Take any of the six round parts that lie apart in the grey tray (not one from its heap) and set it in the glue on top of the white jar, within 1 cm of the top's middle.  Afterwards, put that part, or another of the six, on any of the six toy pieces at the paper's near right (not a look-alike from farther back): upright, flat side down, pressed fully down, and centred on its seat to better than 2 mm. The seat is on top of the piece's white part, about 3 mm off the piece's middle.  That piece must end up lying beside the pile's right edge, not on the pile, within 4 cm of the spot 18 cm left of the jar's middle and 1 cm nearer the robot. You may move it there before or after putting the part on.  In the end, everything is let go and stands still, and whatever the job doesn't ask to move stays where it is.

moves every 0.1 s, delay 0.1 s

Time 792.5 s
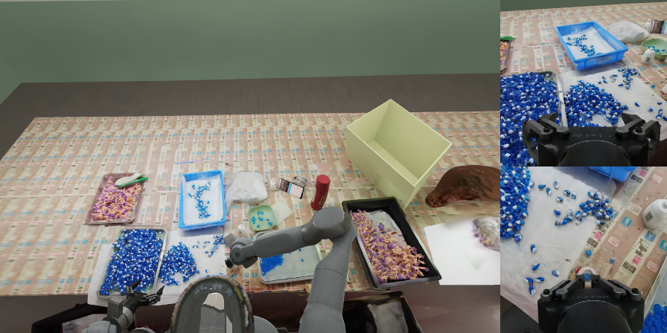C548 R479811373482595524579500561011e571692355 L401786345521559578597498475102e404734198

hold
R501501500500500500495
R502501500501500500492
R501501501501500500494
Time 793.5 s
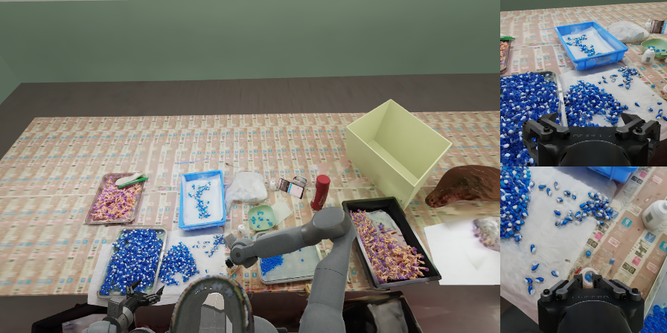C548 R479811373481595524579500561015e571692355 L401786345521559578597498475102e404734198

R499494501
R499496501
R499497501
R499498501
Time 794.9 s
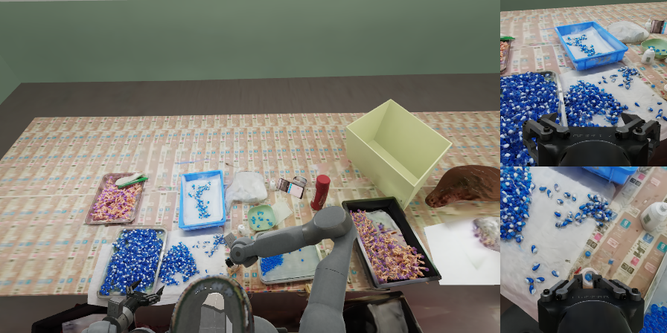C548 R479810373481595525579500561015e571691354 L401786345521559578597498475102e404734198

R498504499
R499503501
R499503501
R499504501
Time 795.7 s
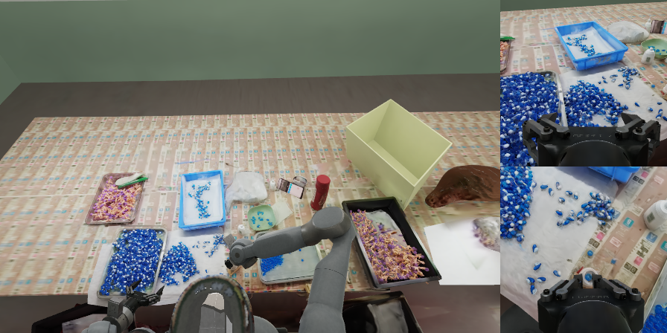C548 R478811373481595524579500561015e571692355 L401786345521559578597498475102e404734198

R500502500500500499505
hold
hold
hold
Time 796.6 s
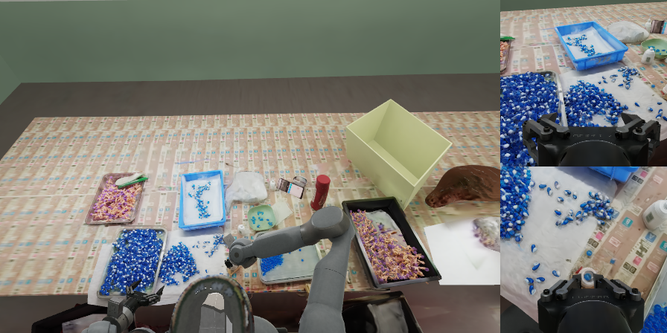C548 R478811373482595524579499561019e570692355 L401786345521559578597498475102e404734198

R503496502500500501493
R502496502500500500495
R500498500
hold
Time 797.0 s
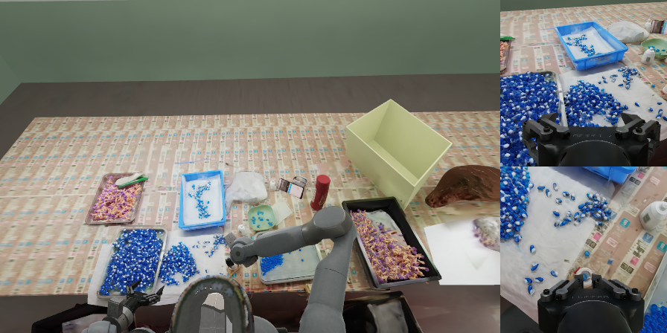C548 R479810374482595524579500561013e571691355 L401786345521559578597498475102e404734198

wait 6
R499500497
R498501495
R498501496
R499503498
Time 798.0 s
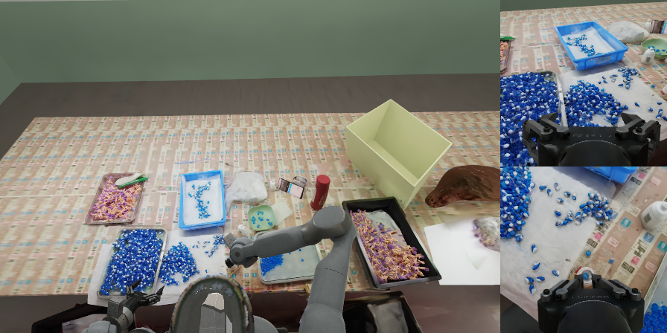C548 R479810373482595524579499561013e571691355 L401786345521559578597498475102e404734198

R500504500
R501505500
R502506502
R502505502
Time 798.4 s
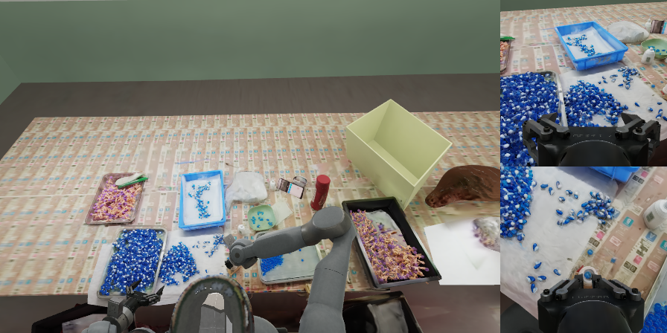C548 R479811372482595524579500561013e571692355 L401786345521559578597498475102e404734198

R501503502
R502502501500501500493
R502502501500501500493
R502503501
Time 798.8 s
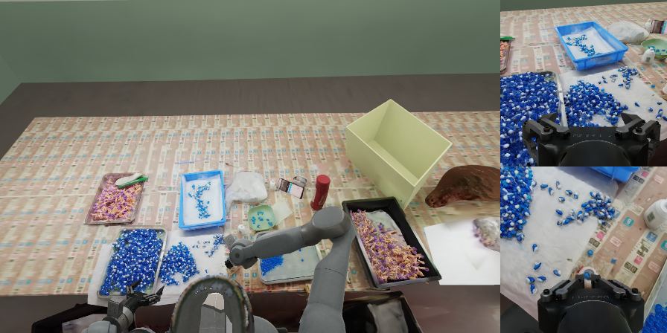C548 R478811373481595524579500561010e571692355 L401786345521559578597498475102e404734198

R502502501
R502502500
R502502500
R502502500500500500504
R502502500
R502502500
R502502500
R502502500
R502502500
R502502500
R502502500
R501495499
R499489499
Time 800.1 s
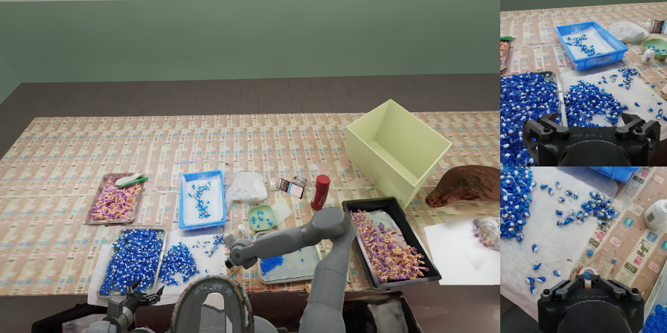C548 R478811373481595524579500561010e571692355 L401786345521559578597498475102e404734198

R493486498
R487487498
R476493493
R468497491
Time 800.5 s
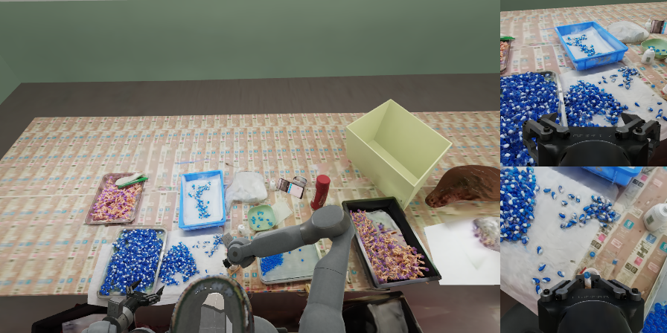C548 R476807372482595524580500561010e568691355 L401786345521559578597498475102e404734198

R464501490
R465504492e477527506
R479502495e490526502
R481504494
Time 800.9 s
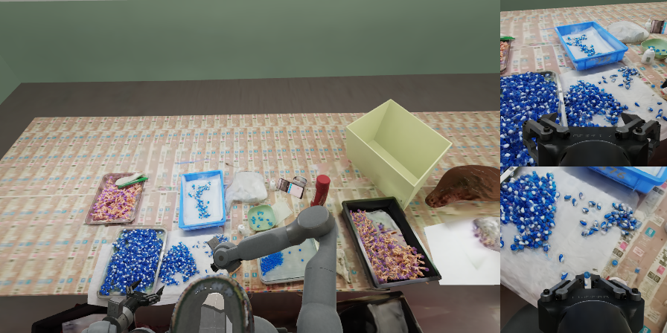C548 R463808367482595524579499561010e559697358 L401786345521559578597498475102e404734198

R480505497
R478506495e485522501
R487503498e495522499
R491505498
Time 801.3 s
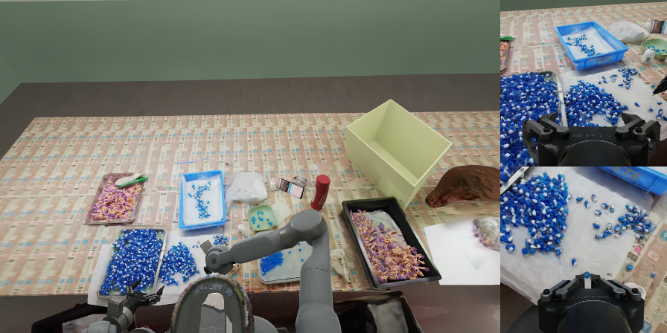C548 R457810366482595524579499561010e554703359 L401786345521559578597498475102e404734198

R491507499
R492507498
R494506499e498517497
R495505500e500519497
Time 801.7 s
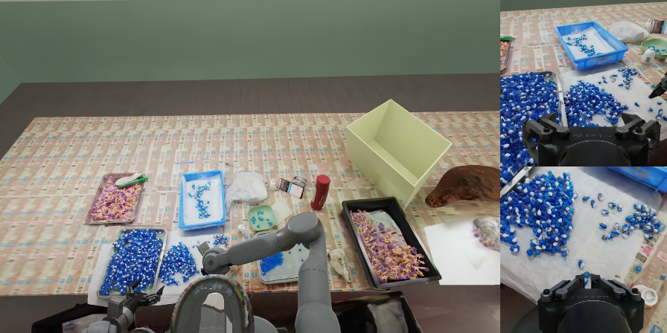C548 R454813365482595524579500561010e552708358 L401786345521559578597498475102e404734198

R494504498
R495503500
R495504500
R496503501e499512497
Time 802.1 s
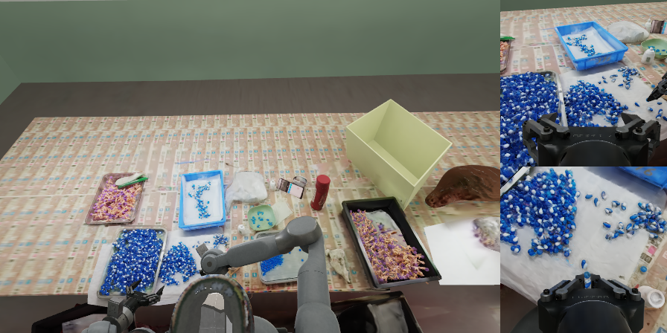C548 R452815364482595524579500561010e551713357 L401786345521559578597498475102e404734198

R497501500e500511497
hold
R500499502
R500499502
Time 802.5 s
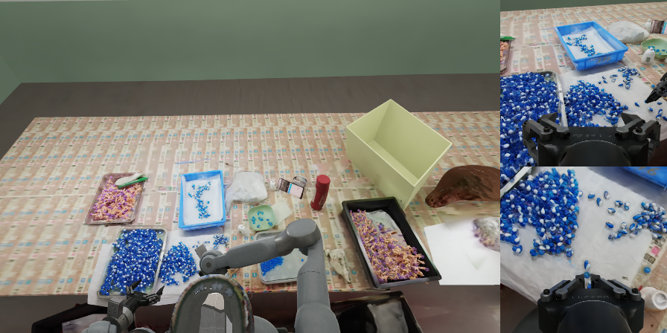C548 R451815364481595524579500561010e551716357 L401786345521559578597498475102e404734198

R500499502
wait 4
R499501503
R498502505
R496502505
R496501501
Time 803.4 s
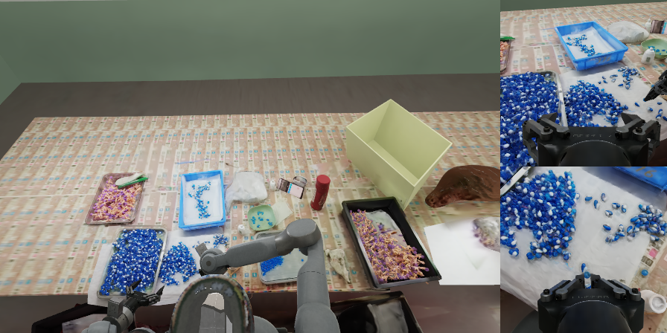C548 R451816366482595525579500561010e551716357 L401786345521559578597498475102e404734198

R496502501
R496503502e498509498
R496503503e498509498
R497504501
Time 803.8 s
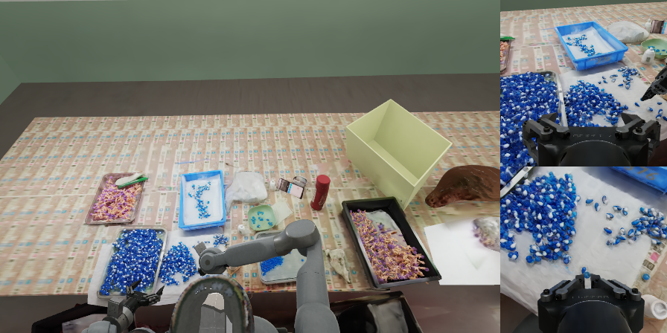C548 R450817367482595525579500561010e550717356 L401786345521559578597498475102e404734198

R498505502
R497505500
R498506499
R499507498
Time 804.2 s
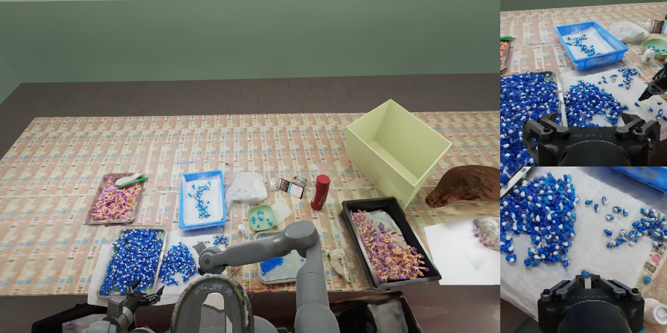C548 R449818368481595525580500561010e550719356 L401786345521559578597498475102e404734198

R500507498
R499505498
R499504498
R499503498
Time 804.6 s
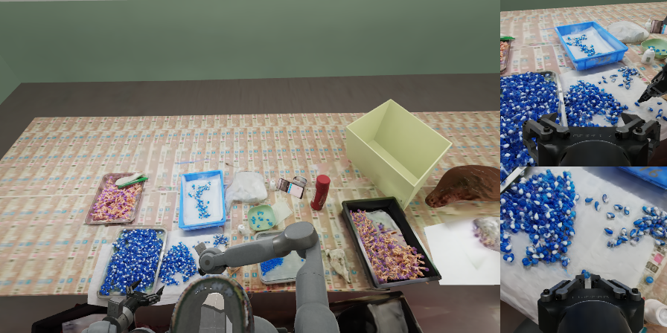C548 R449820368481595525579500561010e550720356 L401786345521559578597498475102e404734198

R499503498
R499503498e500507498
R499504498e500507498
R499504497
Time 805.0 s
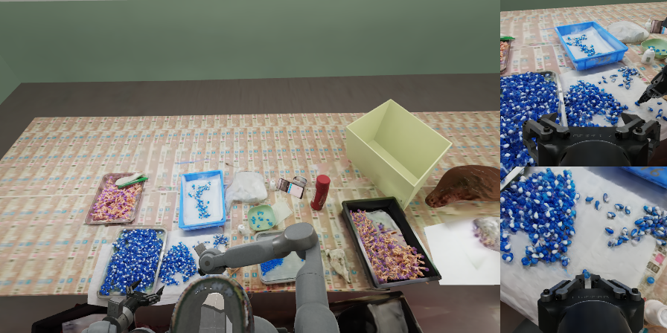C548 R449821368481595525579499561010e550721355 L401786345521559578597498475102e404734198

R500500500
hold
hold
hold
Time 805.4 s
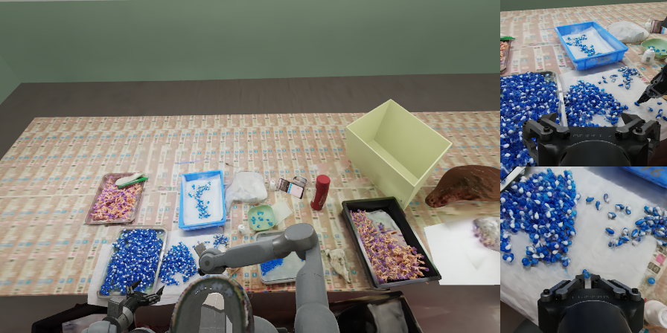C548 R449821368481595525579500561010e549721355 L401786345521559578597498475102e404734198

hold
R497491503
R493481507
R486481515
R482486518
R489493512
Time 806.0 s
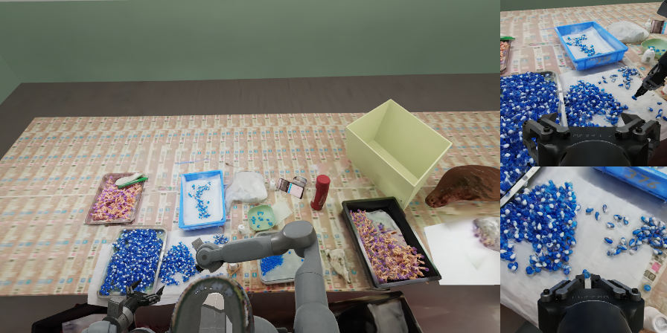C548 R446816372482595524579500561010e548719356 L401786345521559578597498475102e404734198

R490499511
R488504510
R488505511
R493503506
